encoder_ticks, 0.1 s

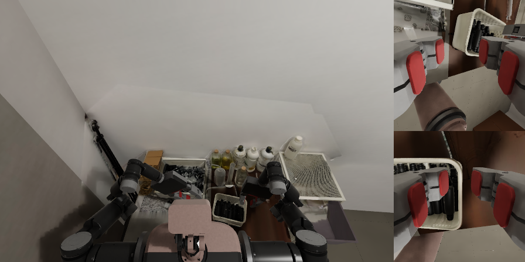R joints -45 82 -132 127 60 -136 -82, 331 -298 112, 3 10 -99, -28 -96 -10, 41. L joints -142 -101 139 -115 -56 109 -94, 320 8 217, 1 -56 -83, -2 -83 56, 61. Camera -126 -27 1223, 69 2 -73, 0 -100 -2
1531,2982,551,3491,2730,497,1110,41,433,901,3625,745,1408,3291,981,61

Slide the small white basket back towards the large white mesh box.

1531,2982,551,3491,2730,497,1110,42,433,901,3625,745,1408,3291,981,66
